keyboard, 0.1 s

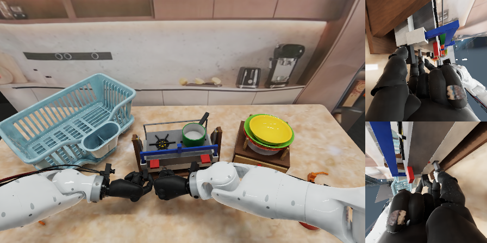R -69 640 341, -19 78 59, 98 10 19, 10, tips 2 -141 180, -3 -157 180, -10 -140 106, 3 -137 95, 18 -130 87. L -135 634 352, 29 63 72, 95 -13 -27, 17, tips -1 139 179, 0 167 176, -15 141 92, 4 140 85, 17 139 82. Camera 692, -1 71 70, 100 1 0

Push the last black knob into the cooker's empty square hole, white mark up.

R> w2 x10 L> x17
